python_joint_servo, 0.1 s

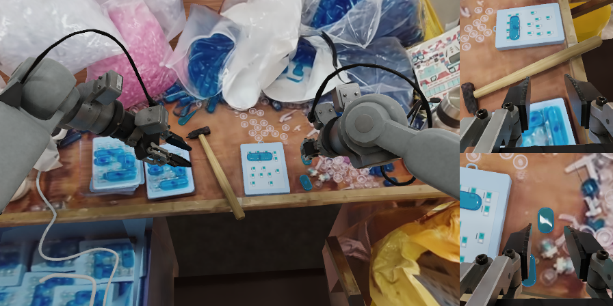R joints 25 45 -65 89 130 -41 48, 633 -172 44, 42 8 -91, 17 -99 -1, 33. L joints -17 -52 49 -61 -36 12 74, 605 91 104, 1 -68 -74, -100 2 -4, 32. Camera 103 40 837, 57 -4 -82, -7 -100 0
right.servo_j([0.430, 0.791, -1.133, 1.548, 2.274, -0.721, 0.845])
right.gripper.move(0.033)
left.servo_j([-0.304, -0.906, 0.850, -1.060, -0.631, 0.208, 1.290])
left.gripper.move(0.032)

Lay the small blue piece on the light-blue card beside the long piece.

right.servo_j([0.440, 0.792, -1.148, 1.548, 2.276, -0.717, 0.839])
left.servo_j([-0.303, -0.905, 0.853, -1.062, -0.636, 0.208, 1.288])
